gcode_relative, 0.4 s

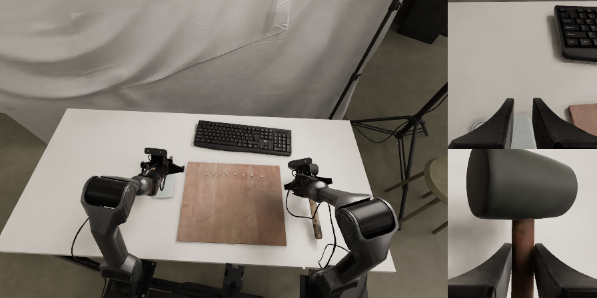R 343 -300 76, 46 -38 -80, -1 -91 42, 19. L 418 255 79, 82 -7 -57, -8 -100 0, 16. Camera -104 15 946, 56 2 -83, 5 -100 1

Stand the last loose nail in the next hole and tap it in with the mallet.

T1 G91 G1 X-0.8 Y-4.5 Z-13.0 A-2.5 B2.6 C0.6 S0.0
